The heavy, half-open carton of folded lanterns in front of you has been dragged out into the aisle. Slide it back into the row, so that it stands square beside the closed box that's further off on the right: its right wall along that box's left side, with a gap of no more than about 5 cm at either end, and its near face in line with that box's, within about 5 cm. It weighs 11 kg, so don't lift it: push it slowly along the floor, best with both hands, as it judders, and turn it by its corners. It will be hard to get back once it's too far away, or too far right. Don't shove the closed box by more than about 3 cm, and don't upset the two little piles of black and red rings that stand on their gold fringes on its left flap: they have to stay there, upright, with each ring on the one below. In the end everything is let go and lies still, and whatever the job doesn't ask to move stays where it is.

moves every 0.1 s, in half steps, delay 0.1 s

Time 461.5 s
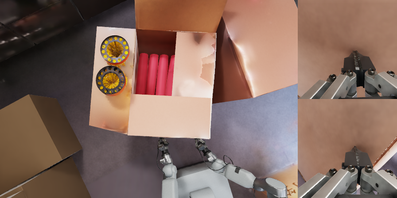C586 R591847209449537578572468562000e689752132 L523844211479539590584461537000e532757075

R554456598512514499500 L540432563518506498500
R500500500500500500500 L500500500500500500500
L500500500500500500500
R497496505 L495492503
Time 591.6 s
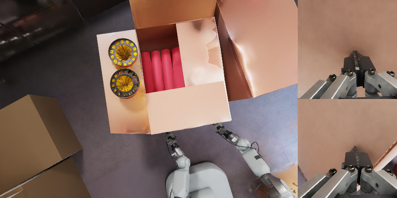C586 R626847236432538563554468578000e691751131 L533843221460538583574460554000e543759091

R543428601514516507500 L557446556512508499500
R543428603514516507500 L559446558514508499500
R541428601514516507500 L557446556514510499500
R538428598514518509500 L552448555512512499500
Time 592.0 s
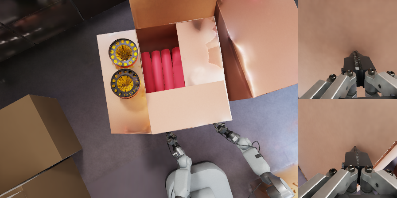C586 R628847238431538562553468578000e690751132 L535843221458538583573459555000e545759092

R527442578512516507500e495498512 L539458544510510500500
R521454561510514506500 L531468536508508500500
R521454561510514506500 L531468536508508500500
R516462552507512504500 L527476528506508501500
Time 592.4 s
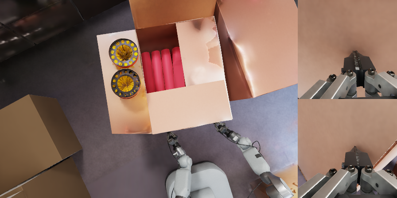C586 R628847238431538562553468578000e690751132 L535843221458538583573460555000e545759092

R515470544505510505500 L524480523504508501500
R513474538505508503500 L521484520504506499500
R513476536505508503500 L519486518502506500500
R512480532504508501500 L518490516502506500500
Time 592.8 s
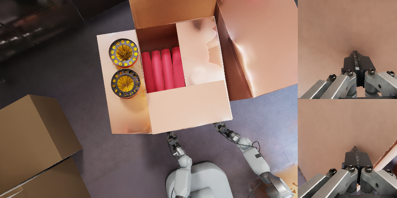C586 R628847238432538562554469578000e690751132 L535843221459538583573460555000e545759092

R511484528504506501500 L516492515
R510486524502506501500 L515494511
R509490520 L513496509500504500500
R506492517 L512500507
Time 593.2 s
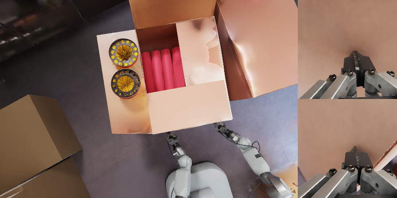C586 R628847238432538563554468578000e690751132 L535843221459537583574460554000e545759092

R506494515500504500500 L512502505
R508494515 L512500505
R506494515 L512500505
R506494515 L512500505
